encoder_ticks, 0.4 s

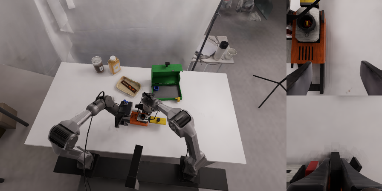R joints 58 123 -83 -7 52 52, 333 -39 36, 14 -1 -99, -11 -99 0, 12. L joints -27 86 -56 -32 58 86, 222 85 142, -5 -46 -89, -99 11 -1, 63. Camera -150 -30 1059, 51 2 -86, 6 -100 1
2703,3447,1100,1972,2637,2643,12,1745,3027,1406,1681,2705,3030,63

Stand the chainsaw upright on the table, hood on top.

2717,3416,1100,1975,2670,2648,9,1745,3027,1406,1681,2705,3030,63
